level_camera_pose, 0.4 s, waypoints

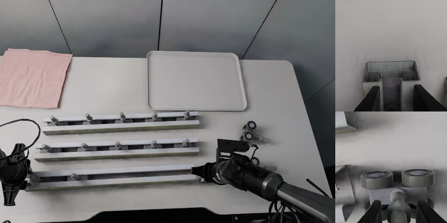R 212 777 154, 2 99 16, 100 -1 -7, 30. L -352 789 132, 0 100 0, -6 0 100, 29. Camera 843, 8 90 42, 100 -9 0
R553694288502599516600499493030 L412697283500600500494500600029

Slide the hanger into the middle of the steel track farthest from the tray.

R553697289502599516600498496000 L412699282501600498494502600030
